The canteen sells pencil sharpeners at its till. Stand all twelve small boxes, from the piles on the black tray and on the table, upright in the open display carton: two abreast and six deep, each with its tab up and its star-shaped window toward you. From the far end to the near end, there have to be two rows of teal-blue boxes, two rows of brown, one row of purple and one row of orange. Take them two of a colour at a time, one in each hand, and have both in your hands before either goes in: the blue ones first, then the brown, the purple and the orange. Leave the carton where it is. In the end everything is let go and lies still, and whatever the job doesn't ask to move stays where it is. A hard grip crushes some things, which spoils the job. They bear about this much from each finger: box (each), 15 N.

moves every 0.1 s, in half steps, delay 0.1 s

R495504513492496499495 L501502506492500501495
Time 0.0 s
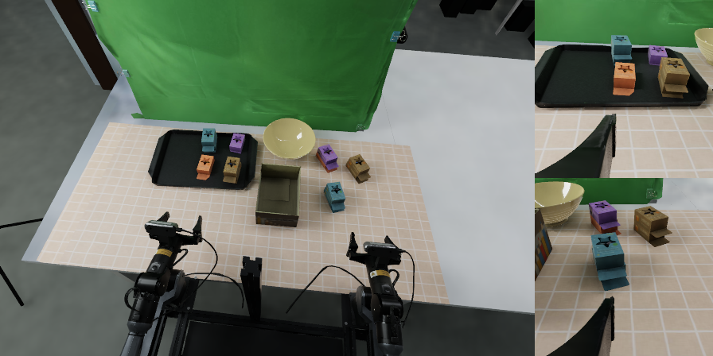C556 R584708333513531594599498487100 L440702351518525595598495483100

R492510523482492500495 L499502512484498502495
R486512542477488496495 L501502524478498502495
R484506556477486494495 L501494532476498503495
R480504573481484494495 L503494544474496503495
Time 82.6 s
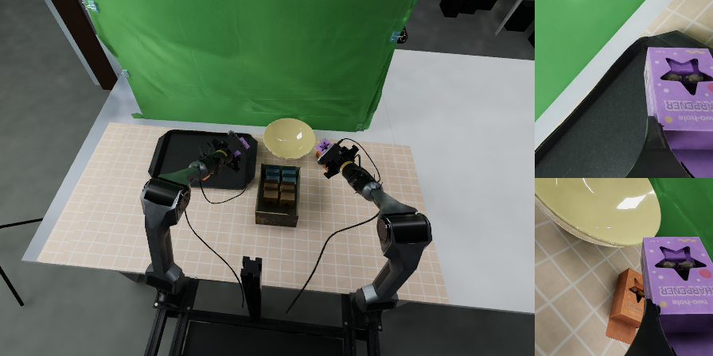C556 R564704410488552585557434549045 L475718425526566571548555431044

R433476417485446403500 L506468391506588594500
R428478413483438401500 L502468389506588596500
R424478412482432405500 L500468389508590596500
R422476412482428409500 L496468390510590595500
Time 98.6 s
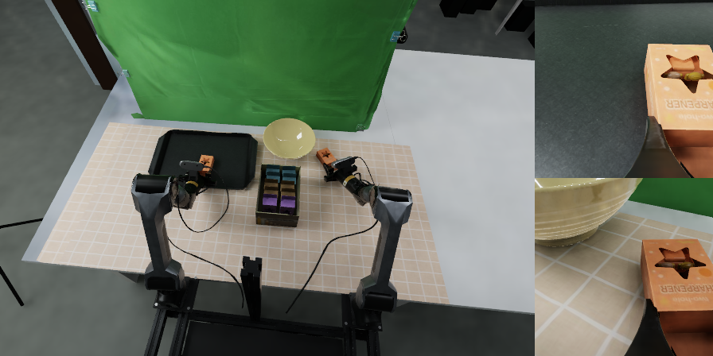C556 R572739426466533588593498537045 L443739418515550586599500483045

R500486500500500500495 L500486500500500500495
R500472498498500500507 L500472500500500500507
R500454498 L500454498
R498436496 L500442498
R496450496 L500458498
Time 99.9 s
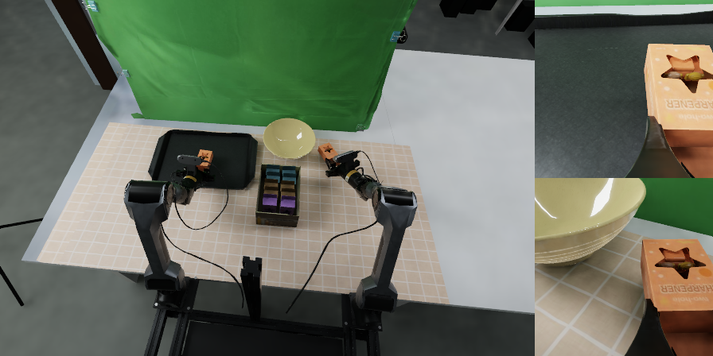C556 R573731426467535588593498536045 L443730418514550586599501483044

R498496500
R498496500
R498496500
hold
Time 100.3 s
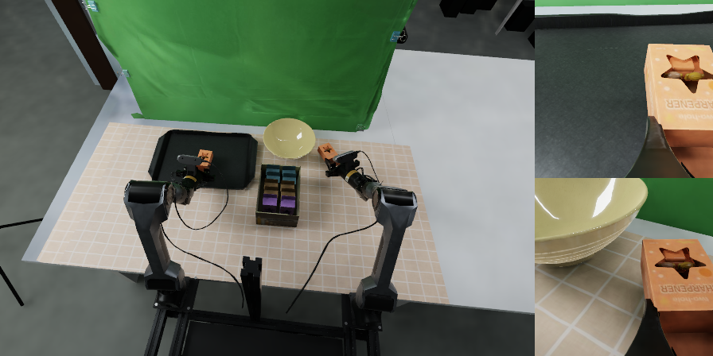C556 R572731426466534588593498537045 L443730418515550586599501483044

hold
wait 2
R505488489500504486500 L507494491497508512500
R510476479497506472500 L514490484497518526500
R510462467495506454500 L523484473495532545500
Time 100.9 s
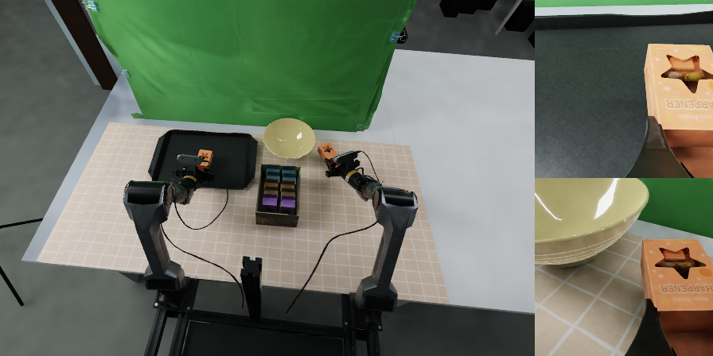C556 R573727423469537588593491536045 L444728417515551585597508478045

R510458461492506443500 L532482464492542555500
R501452450490500431500 L537480454491550565500
R491450441490494425500 L541480449492556573500
R476446432487484417500 L544476443493566581500
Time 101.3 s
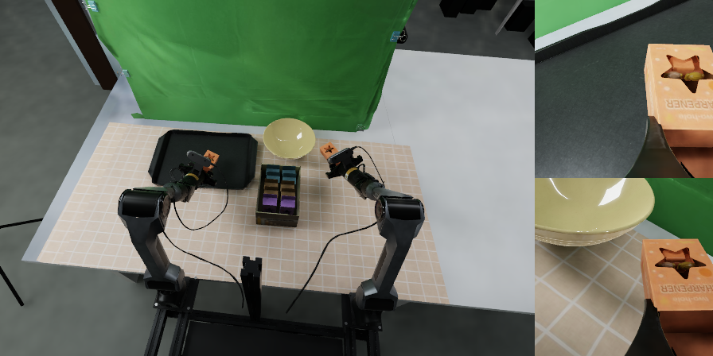C556 R571718417481546587584462539045 L449724412518559579583535456045

R466446427486476413500 L546474439493572585500
R453446421484466409500 L545468435496578591500
R446448415482458409500 L545462435498582593500
R440452412480448410500 L543460433500586595500
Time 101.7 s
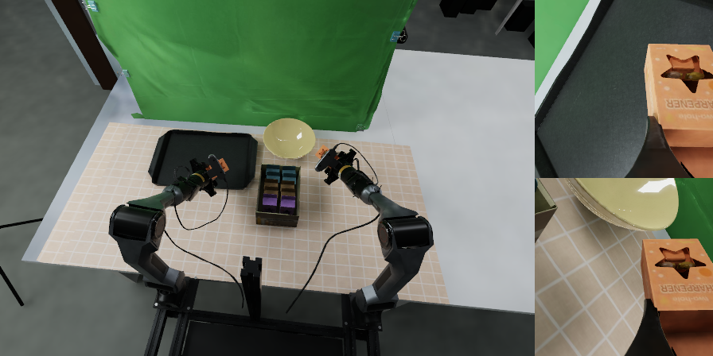C556 R563706404491558581547431554045 L457718401518570569531563429045

R432454409478438410500 L541458433502590594500
R422454408478430414500 L541458431502592592500
R420458408479424416500 L539458429502590590500
R418468408475418418500 L537458430504588588500
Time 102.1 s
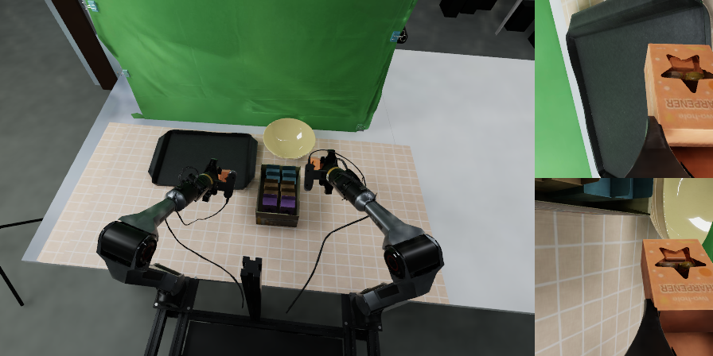C556 R550698389492570571485429569045 L464710390515577562460562433045

R417478406473416420500 L531458432503588586500
R420490408474412424500 L527460437505584580500
R424496410472412427500 L525462439504580576500
R431506417472416433500 L522464443503572568500
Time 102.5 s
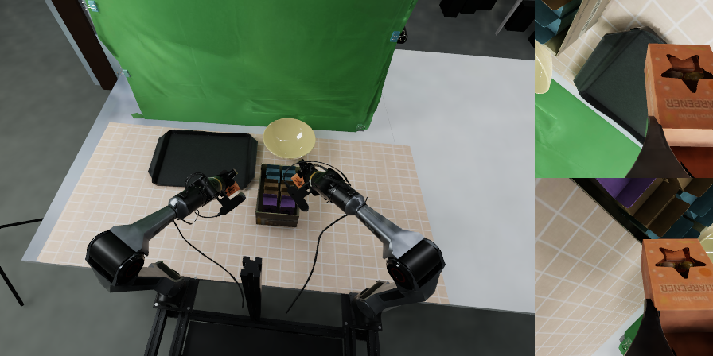C556 R536693375492582557427456553045 L470702379509580559412534468045

R435514423473420437500 L519466450503566562500
R446522433474430445500 L514472458504556552500
R455524443477438452500 L512476464503548544500
R476518462483462470500 L506486477501530530500
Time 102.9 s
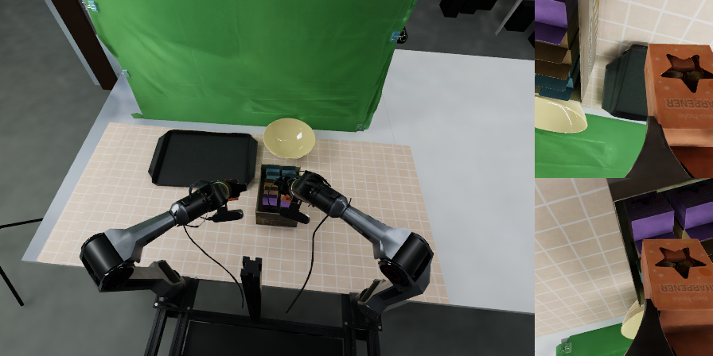C556 R525694365497590544403487519045 L474697372506581558400506501045

R492514479488482483500 L501494490500514516500
R499508490493494491500 L498500496499504508500
R502506496493498495500
R502506498493500495500
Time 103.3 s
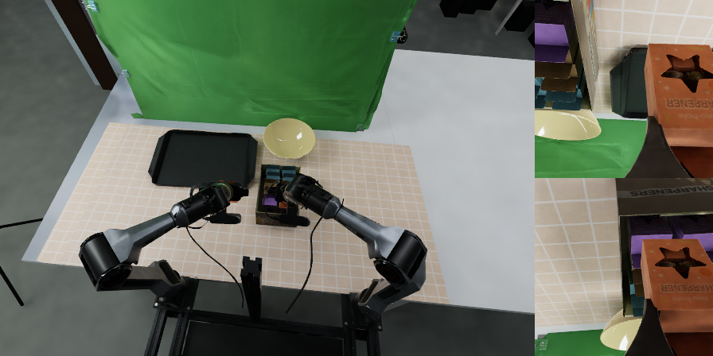C556 R523695363497591542401492511045 L474696371505581558400502506045

R502508496493500495500
R502506496496500496500
R502504498
hold
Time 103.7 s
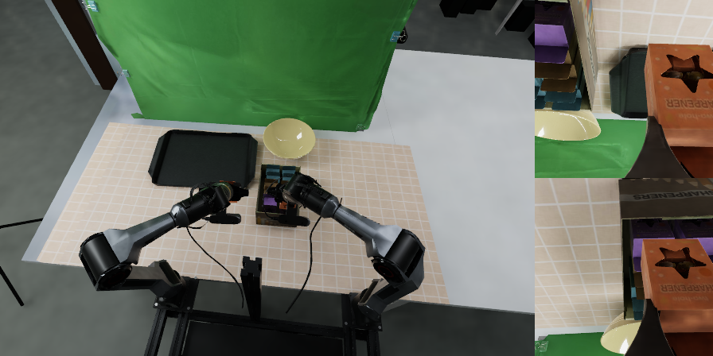C556 R524695363499592540401494511045 L474695371504581558400501507045

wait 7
R500512500498500498500
R502524500496500496500
R500536498494500497500
R502548496494498497500
R502556496492498497500
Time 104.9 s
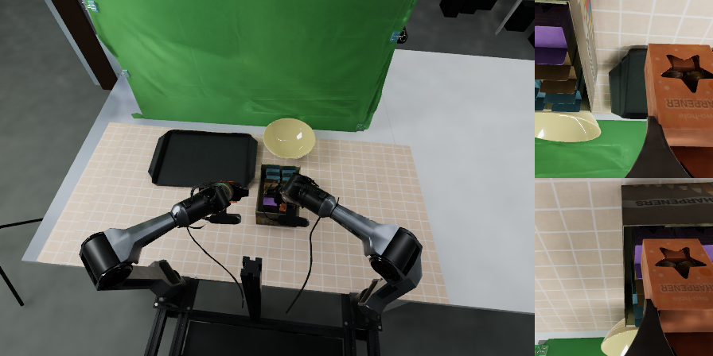C556 R524699362501593537401497511045 L474696371504581558400500507045

R500560500494498499500
R500566504494500499500
R500570504494500499500
R501572508494500497500
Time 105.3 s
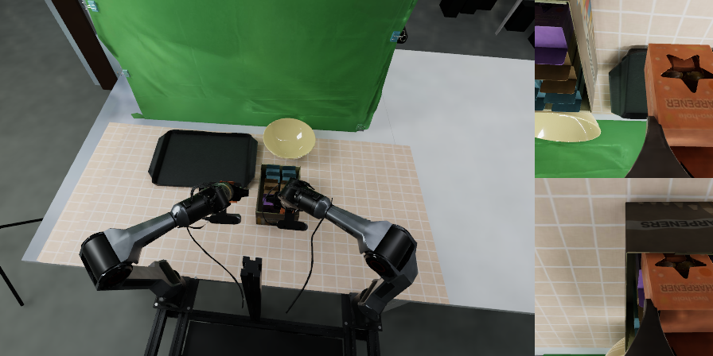C556 R523709362503594533400500509045 L474696371504581558400500507045

R501572512
R504562514
R504554514500502498500
R504542514
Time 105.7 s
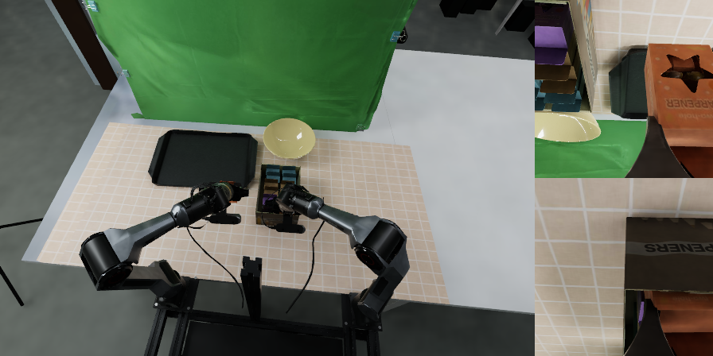C556 R523719363504595530400501509045 L474696371504581558400500507045

R506534513
R507524509
R507520507
R507514505
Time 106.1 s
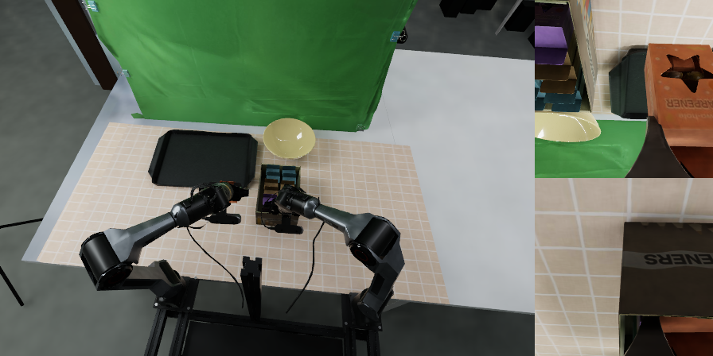C556 R523723364504595530400502509045 L474696371504581558400500507045

R506510503
R506506503502502500514
R504504504502502500509
R504504504
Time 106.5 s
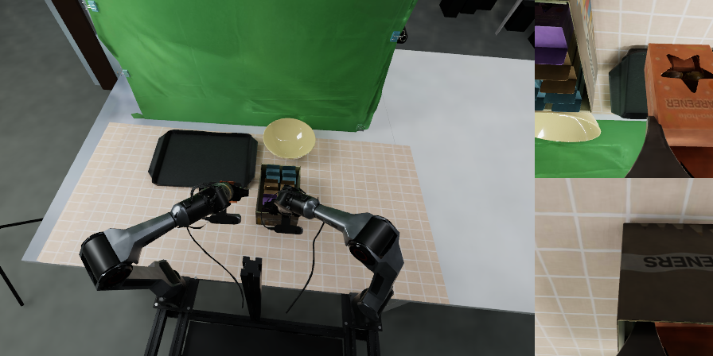C556 R523724365504595530400501509055 L474696371504581558400500507045

R504504504
R504490504
R504478504
R506452503506500501500
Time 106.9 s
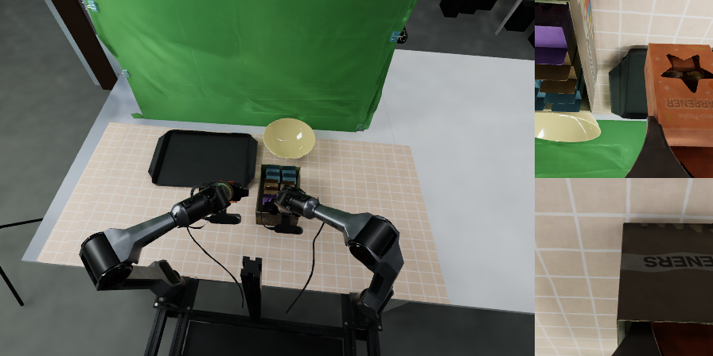C556 R523723365504595530400501509054 L474696371504581558400500507045

R506430503509500505500
R533418504509508505500 L528498497498502496500
R559418504506516503500 L556496494495504494500
R591424500502528504500 L585496491491504491500
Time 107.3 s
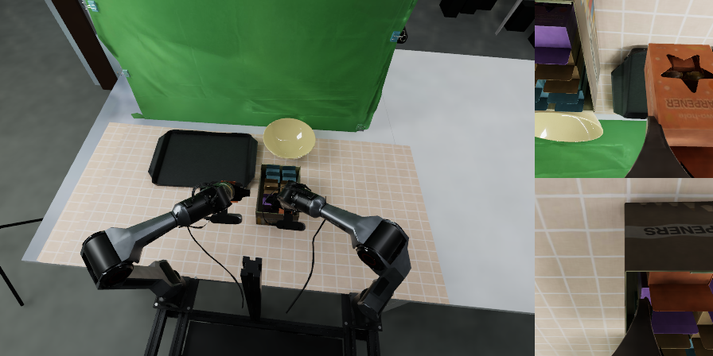C556 R528711366504594535401498515054 L480695371506581558401500510045

R610430498500534504500 L599498485487504489500
R622440495500538504519 L606500480485502490500
R630452490498540502519 L606504478485500490500
R621462487498538500510 L594510480487498493500
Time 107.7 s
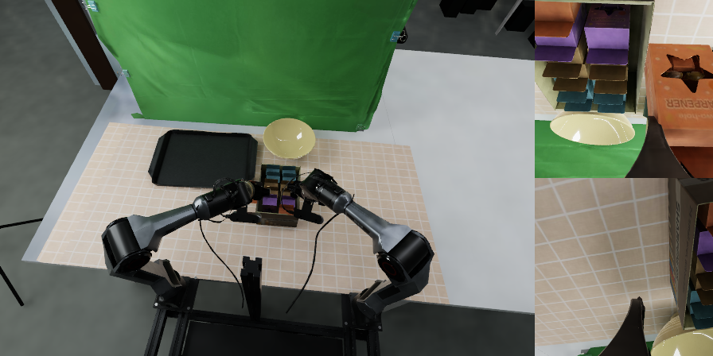C556 R548700367509593536407495536072 L498694369511584552401505513045

R611468486500536500500 L583516483490498497500
R569482486500524500500 L557526486492498503500
R535494488498512500500 L535532488495496509500
R513502489 L517540488495496511500
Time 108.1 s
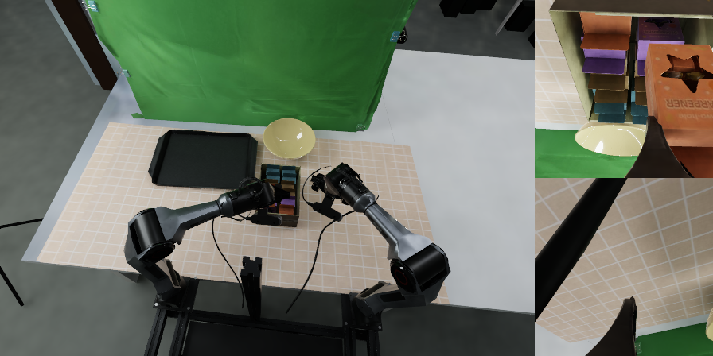C556 R558696366513593535412495547073 L507698367510586550401504513045

R507504489 L507542489495496511500
R505504491 L501546494497496506500
R505502491 L498550496
R503502494 L498562498498498502500
